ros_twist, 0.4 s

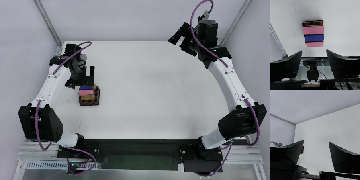R 444 -175 327, 84 28 -46, 0 -85 -53, 92. L 290 295 175, 32 2 -95, 4 -100 -1, 91. Camera -157 15 945, 49 1 -87, 2 -100 -1

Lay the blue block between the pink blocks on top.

right_twist: {linear: {x: 0.000, y: 0.000, z: 0.000}, angular: {x: 0.00, y: 0.00, z: 0.00}}
right_gripper: {position: 0.092}
left_twist: {linear: {x: 0.000, y: 0.003, z: 0.002}, angular: {x: 0.00, y: -0.01, z: 0.00}}
left_gripper: {position: 0.091}
